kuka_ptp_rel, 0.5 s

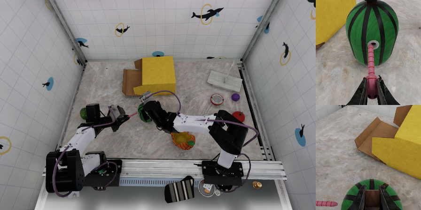R joints 63 101 59 12 26 14, 298 87 157, 76 48 -45, 53 -85 0, 15. L joints 3 62 21 -9 53 45, 240 189 107, 44 -76 -47, -87 -50 -1, 12. Camera -165 -14 946, 50 4 -87, 2 -100 -3

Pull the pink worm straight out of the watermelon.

R: PTP_REL {A1 -0.09, A2 0.24, A3 0.24, A4 0.20, A5 -0.53, A6 0.12}
R: GRIP(0.0)
L: PTP_REL {A1 1.65, A2 -0.69, A3 -0.06, A4 -0.70, A5 0.14, A6 0.54}
L: GRIP(0.0)
